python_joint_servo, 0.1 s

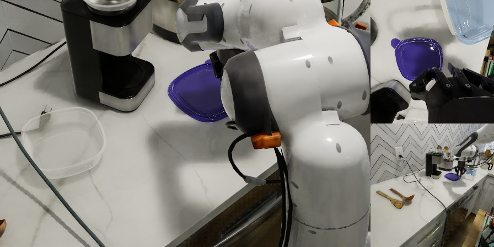R joints -17 9 -23 -119 6 127 -124, 444 -356 47, -2 0 -100, -98 18 2, 34. Camera -162 482 1053, 46 -51 -73, -75 -67 0
arm.servo_j([-0.294, 0.164, -0.394, -2.071, 0.113, 2.219, -2.161])
arm.gripper.move(0.034)

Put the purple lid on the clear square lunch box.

arm.servo_j([-0.296, 0.166, -0.389, -2.104, 0.139, 2.264, -2.205])
